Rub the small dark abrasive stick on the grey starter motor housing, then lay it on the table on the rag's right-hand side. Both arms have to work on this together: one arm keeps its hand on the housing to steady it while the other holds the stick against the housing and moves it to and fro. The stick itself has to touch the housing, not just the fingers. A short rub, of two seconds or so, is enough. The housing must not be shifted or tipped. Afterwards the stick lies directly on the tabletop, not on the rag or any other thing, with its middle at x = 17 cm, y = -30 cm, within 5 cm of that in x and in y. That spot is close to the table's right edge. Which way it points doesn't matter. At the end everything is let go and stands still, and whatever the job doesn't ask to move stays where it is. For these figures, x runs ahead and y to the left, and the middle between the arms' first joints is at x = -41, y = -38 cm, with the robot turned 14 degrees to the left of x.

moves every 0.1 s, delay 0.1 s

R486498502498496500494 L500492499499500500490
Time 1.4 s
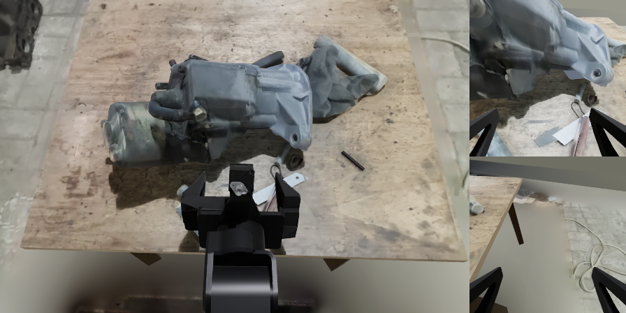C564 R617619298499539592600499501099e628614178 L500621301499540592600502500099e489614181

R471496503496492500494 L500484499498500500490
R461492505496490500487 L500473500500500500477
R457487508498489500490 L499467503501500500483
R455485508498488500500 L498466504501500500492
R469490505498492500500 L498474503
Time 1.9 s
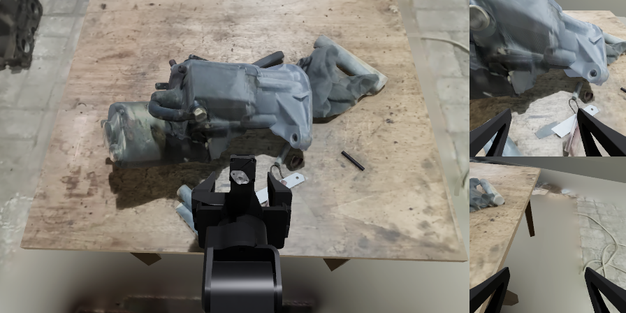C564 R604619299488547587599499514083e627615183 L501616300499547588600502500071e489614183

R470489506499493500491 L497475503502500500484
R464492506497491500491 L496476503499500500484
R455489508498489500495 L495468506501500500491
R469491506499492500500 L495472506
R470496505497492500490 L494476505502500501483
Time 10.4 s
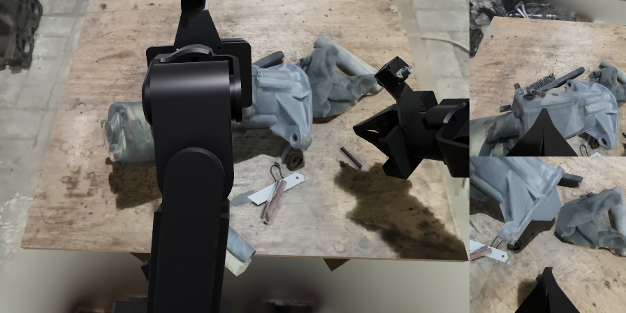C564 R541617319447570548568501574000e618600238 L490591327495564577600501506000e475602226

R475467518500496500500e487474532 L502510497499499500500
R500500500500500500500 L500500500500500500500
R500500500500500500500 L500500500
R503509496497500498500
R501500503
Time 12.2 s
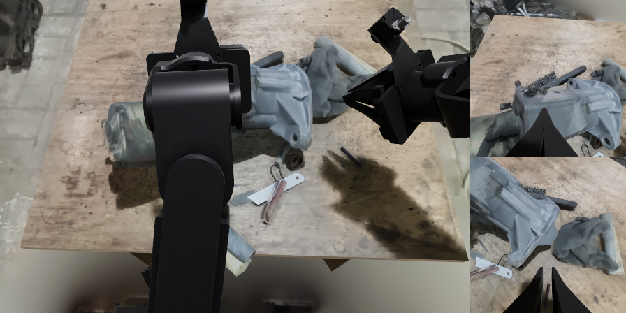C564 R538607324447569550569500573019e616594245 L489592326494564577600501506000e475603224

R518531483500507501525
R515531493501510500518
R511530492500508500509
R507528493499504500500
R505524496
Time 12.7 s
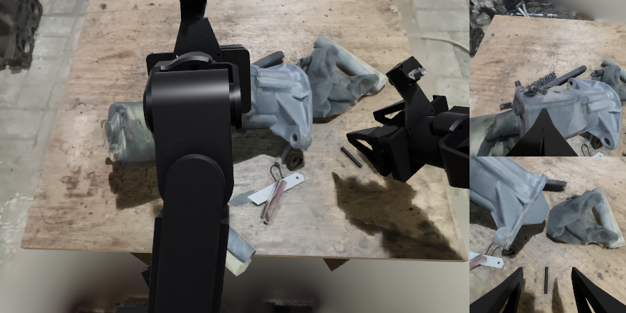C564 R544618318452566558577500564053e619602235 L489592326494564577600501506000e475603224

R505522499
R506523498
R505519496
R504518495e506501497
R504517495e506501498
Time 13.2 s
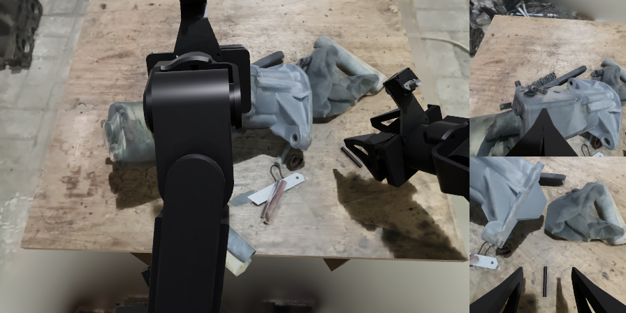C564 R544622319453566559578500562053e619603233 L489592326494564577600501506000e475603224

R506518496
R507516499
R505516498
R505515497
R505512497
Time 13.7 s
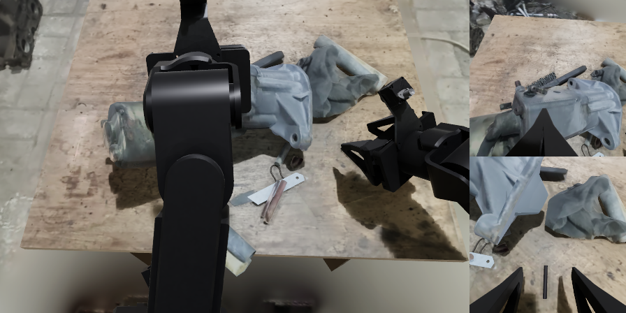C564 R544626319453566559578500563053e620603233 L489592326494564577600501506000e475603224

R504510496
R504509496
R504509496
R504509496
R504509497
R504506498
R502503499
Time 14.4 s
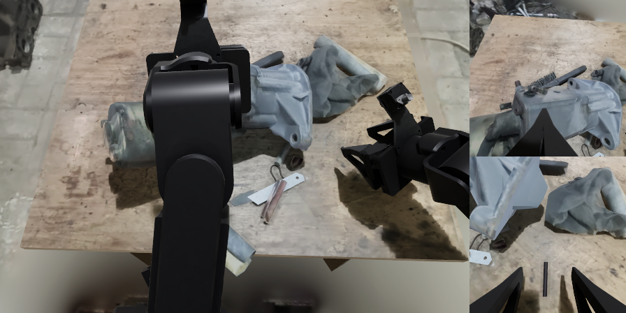C564 R545628318454567558578500562053e620603233 L489592326494564577600501506000e475603224

hold
hold
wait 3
R500502499500500500477
R500505498500501500477
R500506498500501500489
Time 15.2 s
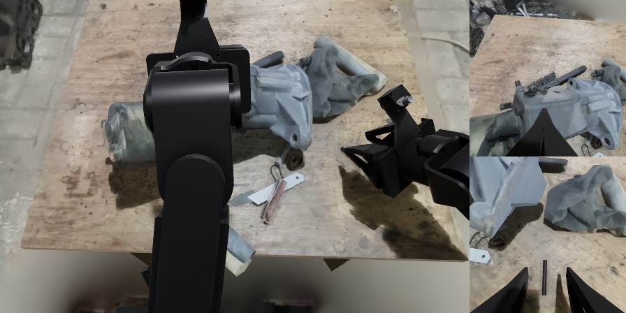C564 R546629318454567558578500562029e620603232 L489592326494564577600501506000e475603224

R500507497
R500507497
R500507498
R501508497
R501508497499501499500
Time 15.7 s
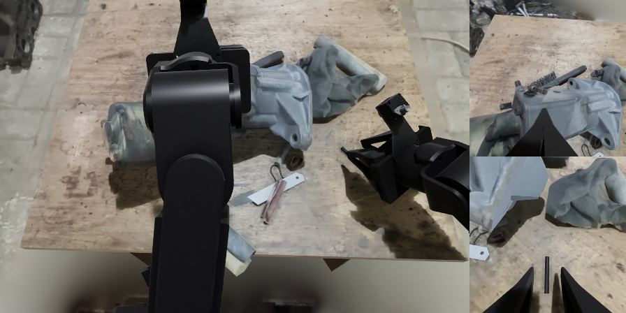C564 R545632317454567558579500562030e620604231 L489592326494564577600501506000e475603224

R501508498
R500508499
R500508500
R499507499
R499508499
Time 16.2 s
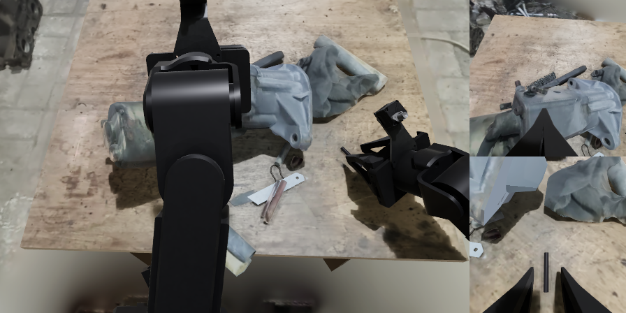C564 R546635316455567559579500561030e620605230 L489592326494564577600501506000e475603224

R498508499
R499507499
R498506498
R498507498
R499507498e502498503
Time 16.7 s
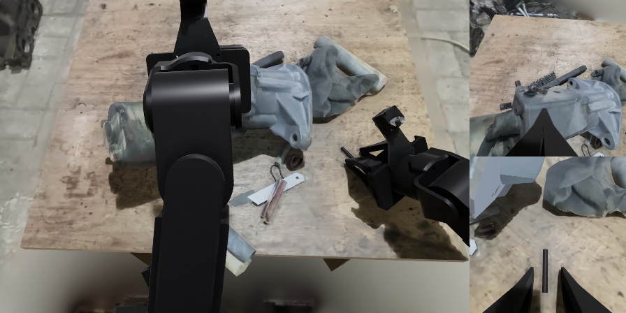C564 R546637316455567559580500561030e620605230 L489592326494564577600501506000e475603224

R499510497e502498502
R500500500500500500500
hold
hold
hold
R499500500500499500471
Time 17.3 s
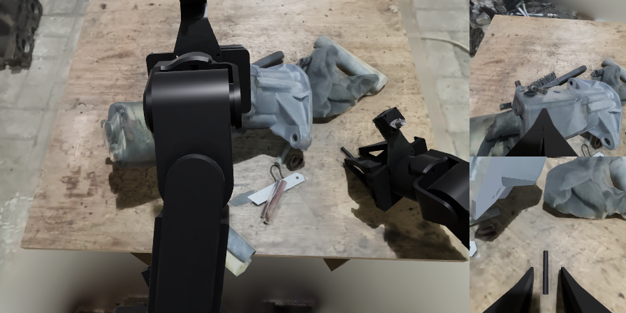C564 R546637316455565561580499560030e621605230 L489592326494564577600501506000e475603224

R499500500500499500471
R503500503500501500485
R505501503
R504501503
R503501502
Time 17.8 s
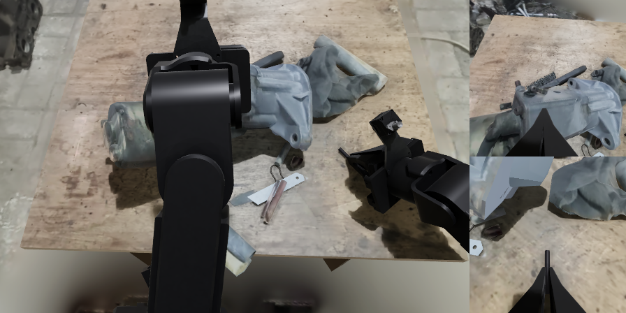C564 R545637315453565560579500562004e621604230 L489592326494564577600501506000e475603224

R503502501
R503502501
R502502501
R502502501
R502503500
R502503500
R502502500
R502502501
R502489501 L501501500500499500500
R501476501499499499497 L502501500
R496462504501496500497 L503502500
R490451508503494501497 L501503500
R485443512504493502497 L501504499
R481442514504493503497 L501505498500498500500
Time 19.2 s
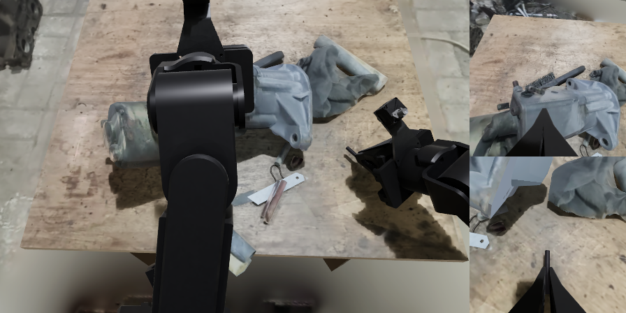C564 R546629315454572553575500566004e622601235 L490592327495564577600501507000e476603224

R479447513503493502497 L501506497
R477451512503493502497 L502507497
R469452513503493503497 L501506497
R464455514502492503497 L500505497
R464459514502492502497 L501506497499499500500e496499498
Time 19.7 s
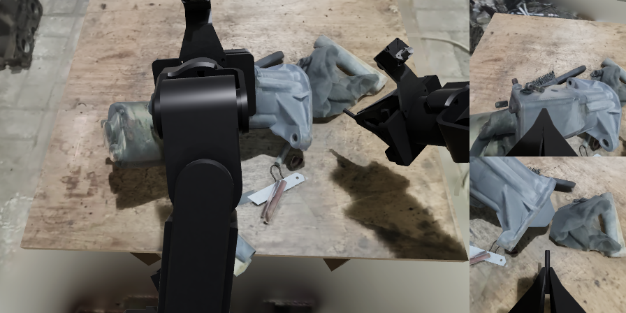C564 R541613321451572548569499572004e620594245 L490594326494563577600500508000e477604224

R465467516501493500497 L501506497
R464476514501493500497 L501506497
R465480511501494501497 L500505497
R469483507500494501497e483476520 L500505497
R477488501501495501497e491482514 L500505497
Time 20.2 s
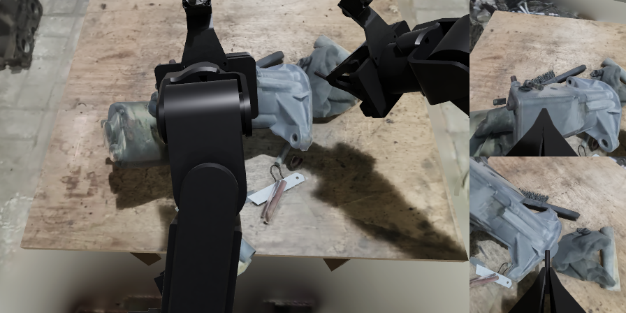C564 R530603330447574543563500578004e612584256 L491595326493564577600499509000e477604223

R480491502503496499497 L500505497499499501500
R478495499501496501497 L500506497
R476495498501495501497 L499506497
R475490498502495502497 L498506497
R477489498502496501497 L500506497
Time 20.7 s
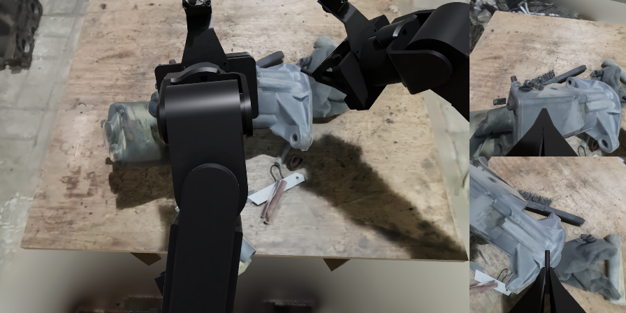C564 R526605333447575541561500579004e609578261 L491595326493563577600499510000e477604223

R478490498502496501497e491485510 L500506497
R477490497502495502497e491484510 L500506497
R481491499503495499497 L500506497
R485492499501497501497 L500506497
R483491495502497501497 L499506497e494499497
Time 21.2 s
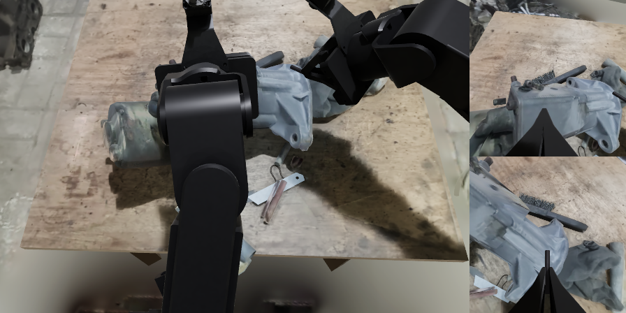C564 R524606334447575539559500580004e607574263 L491595326493563577599499510000e477604223

R481488493502496502497 L499506497e494498497
R481487493503496502497 L500506497
R482487494502496502497 L500506497
R483487493502496502497 L500506497
R486488495502498502497 L500506497
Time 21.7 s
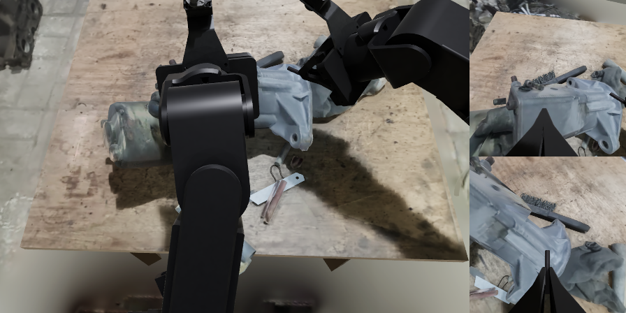C564 R522605334446575538558500581004e606574264 L491595326492563577599499511000e476604223

R494494497 L500506497
R497497499 L500506497
R498499499 L500506497
L500506497
L500506497
L500506497
R498501499 L500506497
R497504499 L500506497
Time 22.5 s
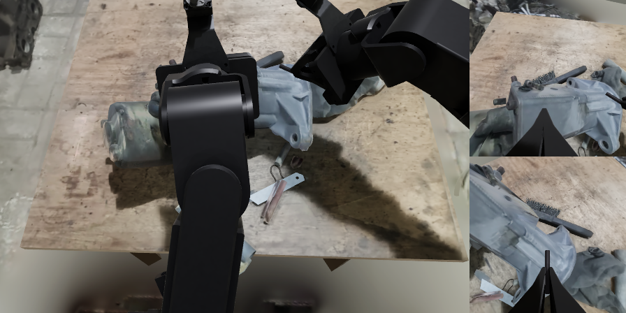C564 R519603333445574539557500582004e605573264 L491595326492563577599499511000e476604223

R498506498 L500506497
R498509498 L500506497
R500510498e502498502 L500506497
R501510497e503497502 L500506497
R504510497 L500506497
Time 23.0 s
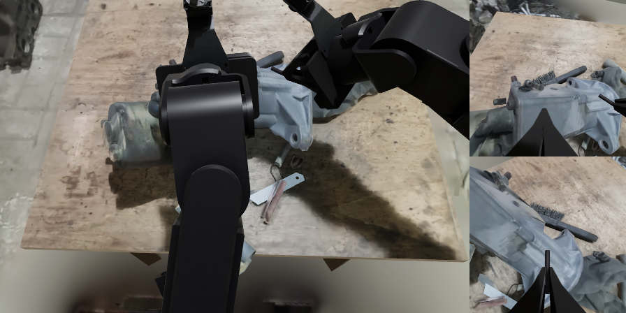C564 R516604331444573539556500583004e604573264 L491595326492563577599499511000e476604223

R506506501 L500506497
R506507500 L500506497
R506509499 L500506497
R505509498 L500506497
R506510498e506499501 L500506497
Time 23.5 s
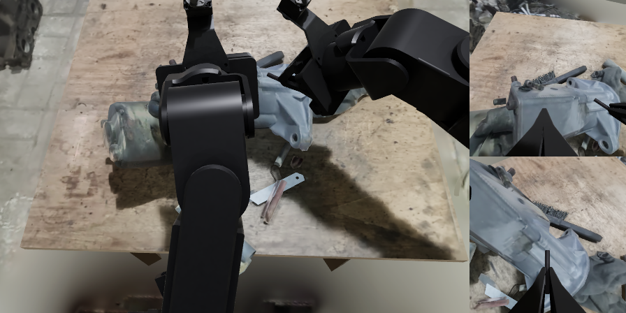C564 R515605331444573539556499583004e604573264 L491595326492563577599499511000e476604223

R505512496e507499501 L500506497
R500500500500500500497 L500506497
R500500500500500500497 L500506497
R503503500 L500506497
R503505499 L500506497
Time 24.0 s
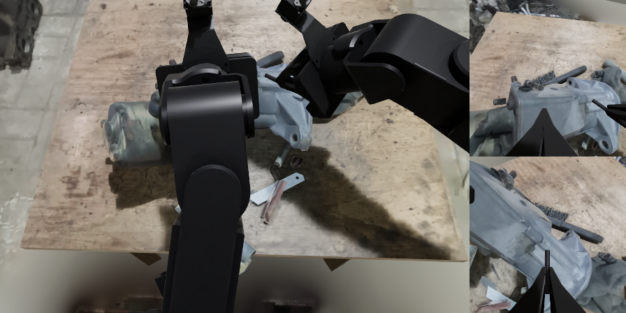C564 R514605330443572540557499582004e605572265 L491595326492563577599499511000e476604223

R510509501 L500506497
R516514503 L500506497
R519515504 L500506497
R523516506 L500506497
R512511501 L500506497
R500507496 L500506497
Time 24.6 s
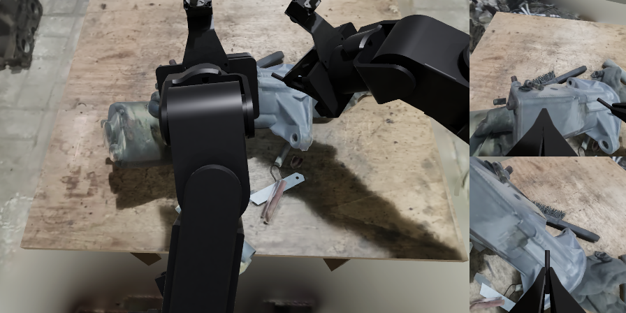C564 R517606331443571540556498583004e607572265 L491595326492563577599499510000e476604223

R491504491 L500506497
R488504489e494498501 L500506497
R485503488e493497501 L500506497
R488502491 L500506497
R488500491 L500506497
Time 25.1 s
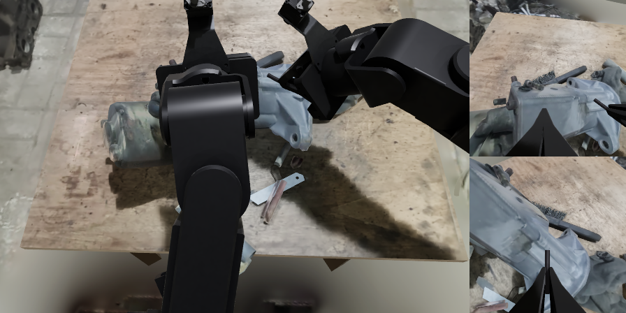C564 R515606331444572542558498581004e606571265 L491595326492563578599500510000e476604223

R487499491 L500506497
R497506493 L500506497
R506513495 L500506497
R513517497 L500506497
R516519498e514502500 L500506497
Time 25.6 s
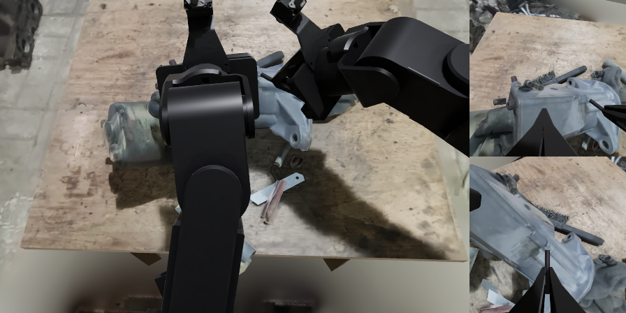C564 R513605330443571541557498582004e605570266 L491595326492563578599500510000e476604223

R519522500e515502500 L500506497
R522523502498500496497 L500506497
R521520503497501497497 L500506497
R523522504497502497497 L500505497
R513517501497503497497 L500506497
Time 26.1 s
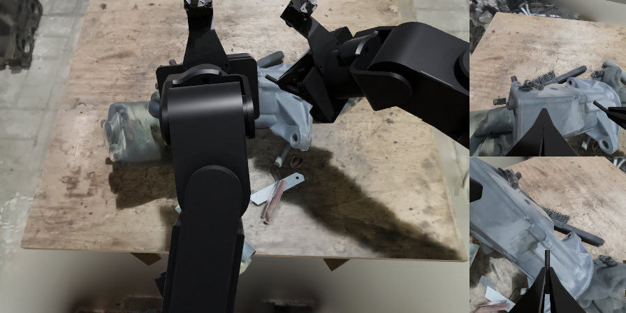C564 R515606330440569541555498584004e608570266 L491595326492563578599500510000e476604223

R503511498497503497497 L500506497
R493506493498501498497 L500506497
R488504491 L500506497
R485502490 L500506497
R485500490 L500506497
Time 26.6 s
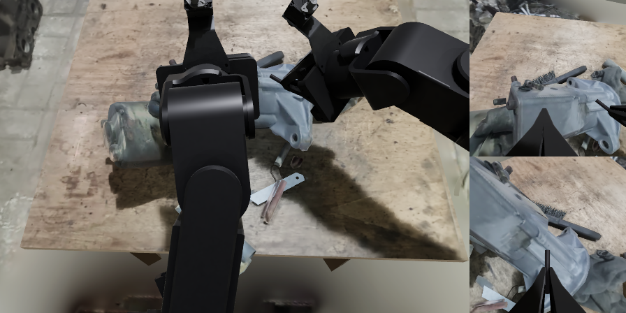C564 R515606330443571542558499581004e607570266 L491595326492563578599500510000e476604223

R485499491e491493503 L500506497
R487500492e492493503 L500505497
R498508494499498499497 L500506497
R507511498 L499505497
R507512498 L499505498
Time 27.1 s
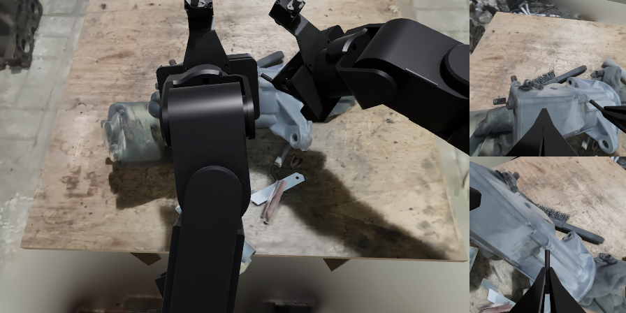C564 R513605329444572542558497582004e605567267 L491595326492563578599500510000e476604223

R512515499 L499505498
R513517499 L499505498
R515518499 L499505498
R517519500497501498497 L499505498
R518520500497501498497e511501500 L499505498
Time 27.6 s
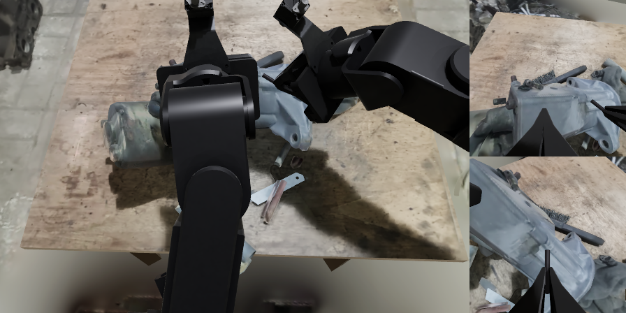C564 R513605329442570541556497583004e607568267 L491595326492563578599500510000e476604223

R518519501497502498497 L500505498
R518518502498501496497 L499505498
R517517502498501498497 L499505498
R519518503498501498497 L499505498
R518518503497502497497 L499505498
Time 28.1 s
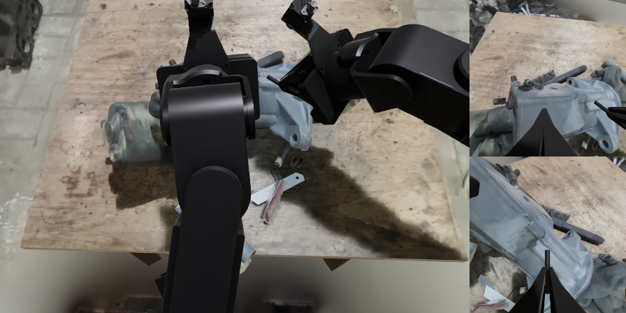C564 R515606329440569541555498584004e609567267 L491595326492563578599500510000e476604223

R515516503497503497497 L499505498
R513515502497502498497 L499505498
R512515501497502498497 L499505498
R513515502497502498497 L499505498
R500500500500500500497 L499505498
L499505498
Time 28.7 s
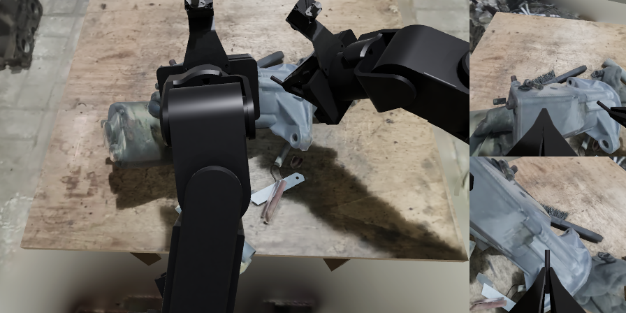C564 R516607330441569541555498584004e611567267 L491595326492563578599500510000e476604223

L499505498
R502502500 L499505498
R502502500 L499505498
L499505498
L499505498
L499505498
L499505498
L500505498
L499505498
L499505498
R511493502 L499505498
R522485504 L499505498
R535485508499501501497 L499505498
R540487510 L499505498
R539487510501502502497 L499505498
R523488506 L499505498
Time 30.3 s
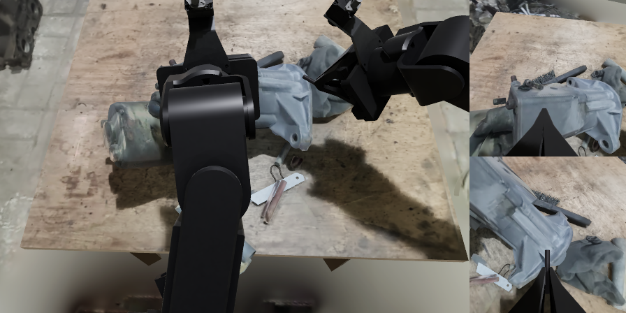C564 R530606330443572539555499584004e620567267 L491595326492563578599500510000e476604223

R522491505 L499505498
R527495504500501502497 L499505498
R537498506 L499505498
R530501507 L499505498
R526506504 L499505498
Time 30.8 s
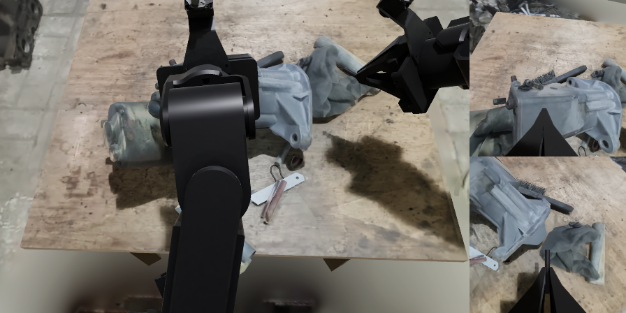C564 R544606332444573540556497583004e632566264 L491595326492563578599500510000e476604223

R525507501499500502497 L499505498
R533510503 L499505498
R530507507499503501497e517507490 L499505498
R526510506499504502497e513509490 L499505498
R523515504500502503497 L499505498
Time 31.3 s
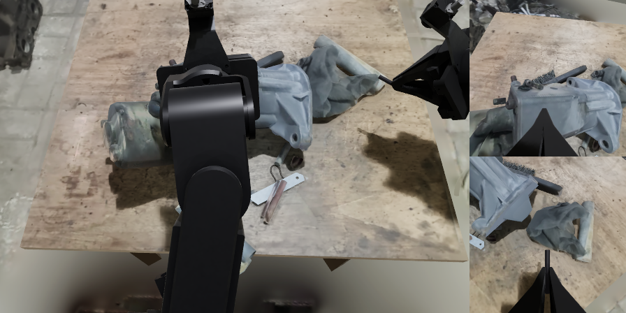C564 R556610332443573539556499583004e640568261 L491595326492563578599500510000e476604223

R531522503 L499505498
R532518507499504498497 L499505498
R527522506499504498497 L499505498
R519524503 L499505498
R522531501 L499505498
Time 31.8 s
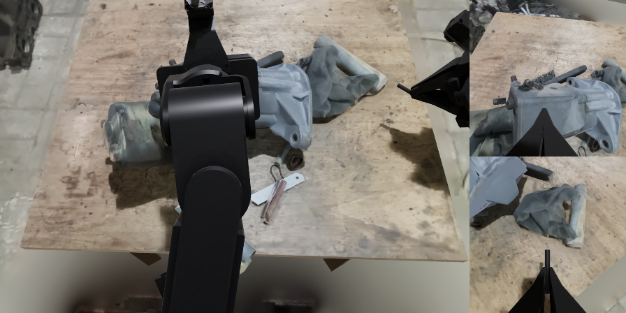C564 R565617333442571540556499583004e645569258 L491595326492563578599500510000e476604223

R520527501498503499497 L500505498
R517524502498503499497 L499505498
R511519503 L499505498
R509520501 L499505498
R506519499 L499505498
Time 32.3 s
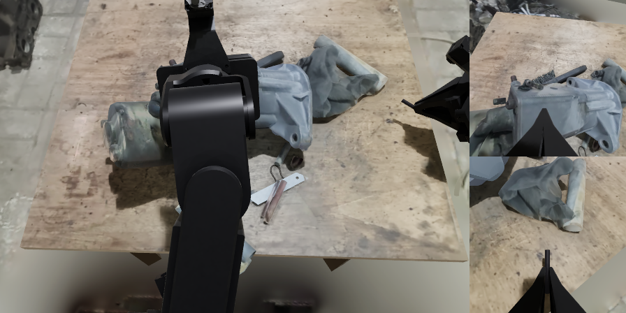C564 R571628333443572540558500582004e645571256 L491595326492563578599500510000e476604223

R503516499 L499505498
R500512500 L499505498
R497509500 L499505498
R495508499 L499505498
R495509499 L499505498
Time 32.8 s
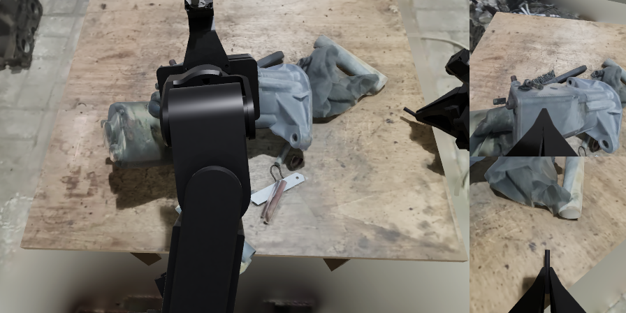C564 R574634333444572540558500581004e644572256 L491595326492563578599500510000e476604223

R496510498 L499505498
R496508498e494508498 L499505498
R496505498 L499505498
R494501500 L499505498
R495500500 L499505498
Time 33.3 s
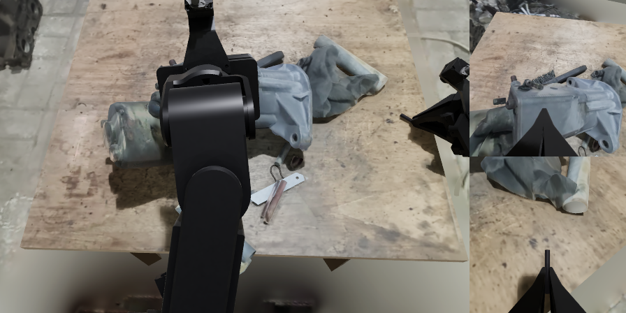C564 R574637333444573540558500582004e643574256 L491595326492563578599500510000e476604223

R495500500 L499505498
R496500500 L499505498
L499505498
L499505498
L499505498
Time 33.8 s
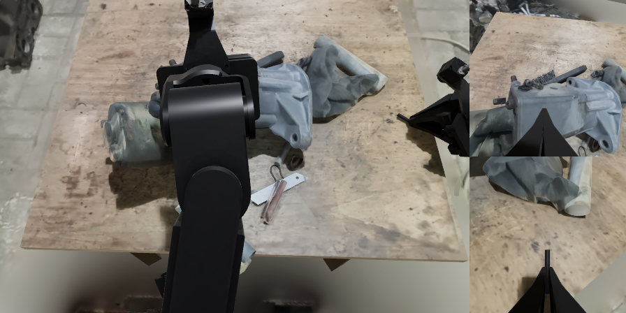C564 R573637333444572540558501582004e642574256 L491595326492563578599500510000e476604223

L499505498
R500501500500501499521 L500505498
R500501500500501499521 L499505498
R499499499500500500515 L499505498
L499505498
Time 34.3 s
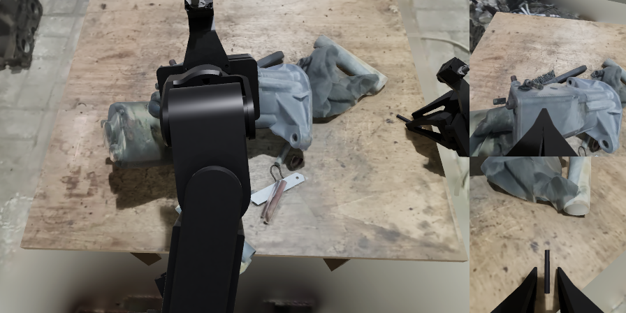C564 R573638333444573540558500581023e642575256 L491595326492563578599500510000e476604223

L499505498
L499505498
L499505498
R502493500 L500497497500500500500
R503486499 L500489496501500500500
R505474497 L500476491505500501500
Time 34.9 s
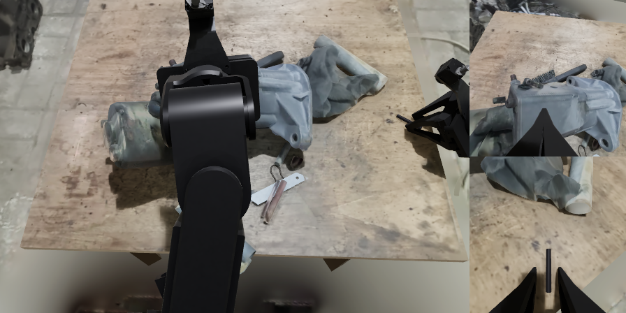C564 R572637332445574539558500581024e643574255 L491595325492564577599500510000e476604223

R513465497 L500463488509500502500
R516470498 L501465490509500501500
R511479499 L500474495507500501500
R505486498 L499484496504500501500
R505488498 L498486496504499501500
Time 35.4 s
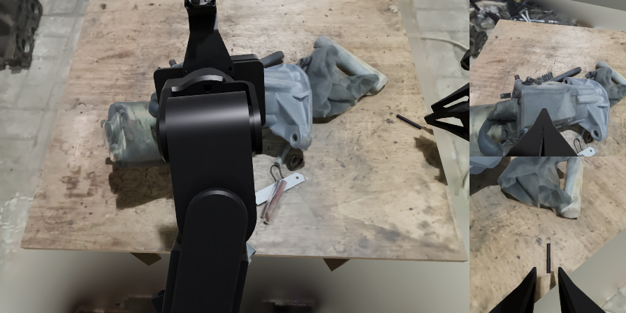C564 R575627330445574539558500581024e649573253 L492589320493560580600500509000e475604221

R508489499 L497484497505499501500
R510490500 L498484497505500500500e493497500
R509490500 L499484497504500500500e493496500
R507491500 L498485497504500501500
R506493501 L502486499504500501500
